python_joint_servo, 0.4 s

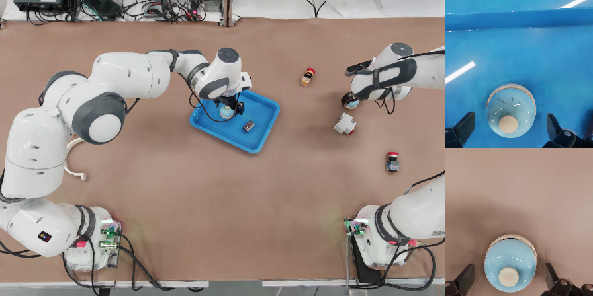R joints 1 23 -2 -133 3 158 -23, 518 -539 14, 0 -1 -100, 35 -94 1, 84. L joints -32 47 -18 -89 17 133 -27, 476 17 27, -2 0 -100, -48 -87 1, 84. Camera -70 35 1045, 35 0 -94, 0 -100 0
right.servo_j([0.011, 0.405, -0.038, -2.329, 0.044, 2.757, -0.398])
right.gripper.move(0.084)
left.servo_j([-0.567, 0.823, -0.316, -1.546, 0.294, 2.322, -0.469])
left.gripper.move(0.084)

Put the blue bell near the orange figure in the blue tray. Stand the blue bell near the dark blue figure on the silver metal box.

right.servo_j([0.006, 0.430, -0.030, -2.297, 0.052, 2.750, -0.404])
left.servo_j([-0.584, 0.856, -0.297, -1.524, 0.313, 2.346, -0.474])
